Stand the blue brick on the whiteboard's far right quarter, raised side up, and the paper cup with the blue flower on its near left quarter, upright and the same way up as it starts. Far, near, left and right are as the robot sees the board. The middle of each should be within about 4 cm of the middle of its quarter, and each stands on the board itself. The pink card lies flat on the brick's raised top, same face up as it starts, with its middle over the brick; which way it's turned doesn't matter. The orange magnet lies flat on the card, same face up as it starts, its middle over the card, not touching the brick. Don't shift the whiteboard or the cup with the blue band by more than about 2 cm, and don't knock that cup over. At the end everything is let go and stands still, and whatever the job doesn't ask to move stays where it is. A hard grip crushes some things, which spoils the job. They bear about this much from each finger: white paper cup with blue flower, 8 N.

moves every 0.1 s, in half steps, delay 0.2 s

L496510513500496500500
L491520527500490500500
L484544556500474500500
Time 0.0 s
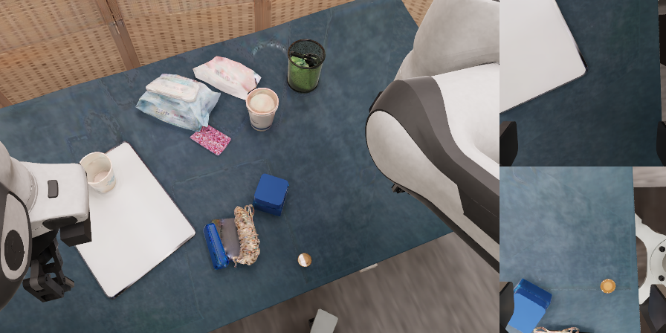C564 R552647320501600497525497403085e583562207 L432649284498600495525496403085e464561174

L476564579500460500500
L467588607499436497500
L462604629497420495500
L460616643497404495500
L457622650497396495500
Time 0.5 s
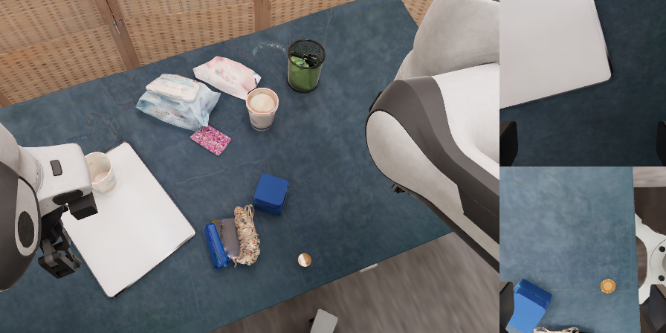C564 R552647320501600497525497403085e583562207 L429657294498600499545500411085e461558185

L458624655497390495500
L460622655499390496500
L462616649499398496500
L462612643499408497500
L463598625498426499500
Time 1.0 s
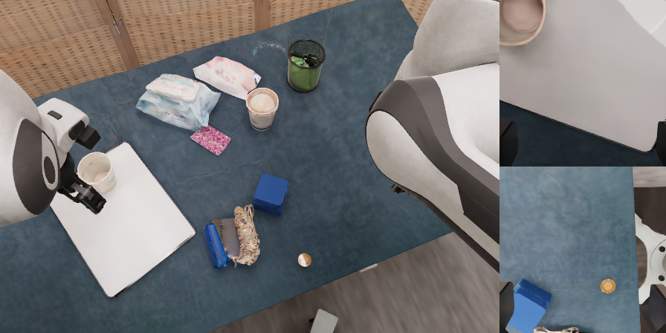C564 R552647320501600497525497403085e583562207 L421678321500600501593500462085e451556221

L466588611497442501500
L473570588497458501500
L477554570497470501500
L484536548497482501500
L490522530499490502500
